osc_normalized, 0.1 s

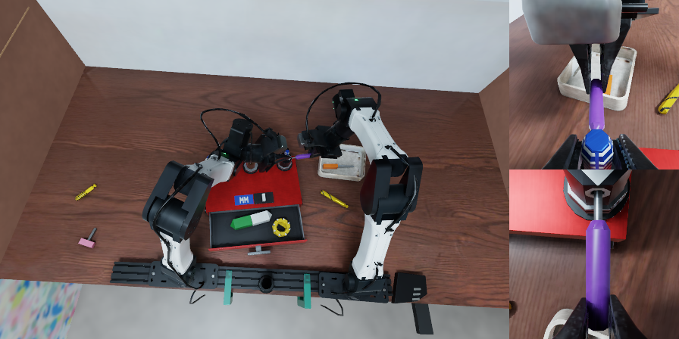R 397 -122 100, -11 42 -90, 97 24 -1, 13. L 375 -33 133, 21 -91 -35, -97 -23 1, 15. Camera -15 52 931, 38 1 -92, 7 -100 1

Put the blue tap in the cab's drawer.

[0.000, 0.000, 0.000, 0.000, 0.000, 0.000, 1.00, 0.001, 0.004, -0.002, 0.016, 0.015, 0.011, 1.00]
